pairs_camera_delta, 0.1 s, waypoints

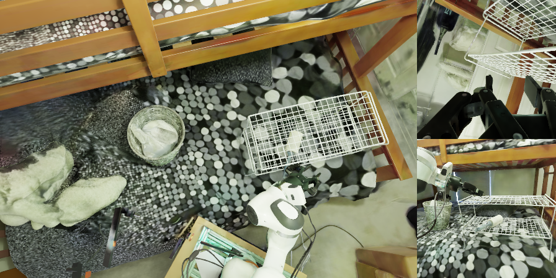R 411 126 1068, 79 -36 50, -60 -63 49, 45. Camera 1506, 0 -25 -97

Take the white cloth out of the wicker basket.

position x=-128 y=-33 z=-18 rotation rx=-6.8 ry=-7.6 rz=-12.8 grip=+1
